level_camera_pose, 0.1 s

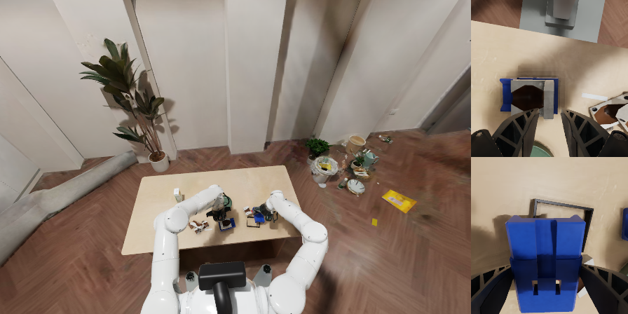R 156 1207 607, -34 93 10, -94 -33 -7, 64. L -98 1155 544, 4 99 -10, -96 1 -28, 24. Camera 1257, 0 73 68, 100 0 0
R539802402466593510406467493064 L475789386504599490404501472024

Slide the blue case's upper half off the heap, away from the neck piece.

R544802400468594511407471478022
